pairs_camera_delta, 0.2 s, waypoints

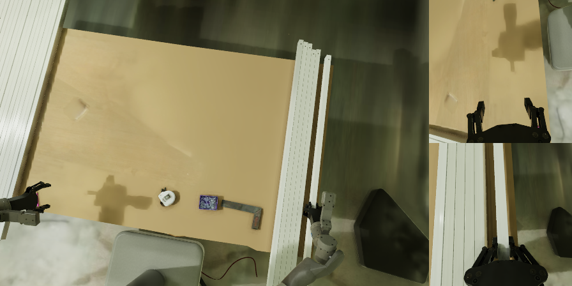R 375 236 1394, 10 -40 91, 99 16 -3, 18. L -582 184 1272, 53 -12 84, -13 97 23, 71. Camera 1466, 0 -20 -98

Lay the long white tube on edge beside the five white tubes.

R: position x=+0 y=+1 z=+11 rotation rx=+0.2 ry=+0.0 rz=-0.1 grip=-18 | L: position x=+0 y=+0 z=+0 rotation rx=+0.0 ry=-0.1 rz=+0.0 grip=+1
